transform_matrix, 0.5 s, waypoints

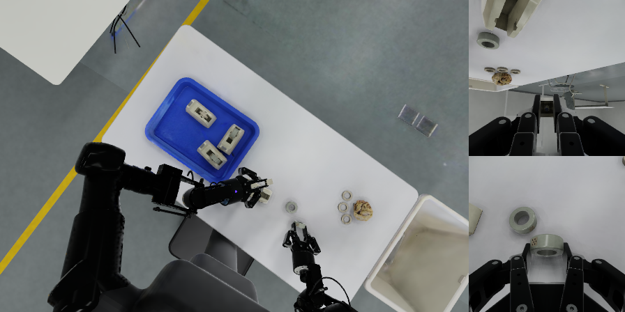R 247 -190 32, 60 31 -73, 29 -94 -17, 44. L 310 32 150, 57 -58 -58, 71 71 -1, 17. Camera 306 148 1003, 3 2 -100, 56 -83 0
right matrix: 0.744 0.288 0.604 0.247 0.111 -0.943 0.314 -0.190 0.659 -0.166 -0.733 0.032; gripper: 0.044
left matrix: -0.412 0.709 0.573 0.310 0.405 0.705 -0.582 0.032 -0.816 -0.008 -0.578 0.150; gripper: 0.017

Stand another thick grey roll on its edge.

right matrix: 0.635 0.439 0.636 0.256 0.310 -0.898 0.311 -0.192 0.708 0.000 -0.706 0.026; gripper: 0.000
left matrix: -0.411 0.709 0.573 0.310 0.405 0.705 -0.582 0.032 -0.817 -0.008 -0.577 0.150; gripper: 0.011
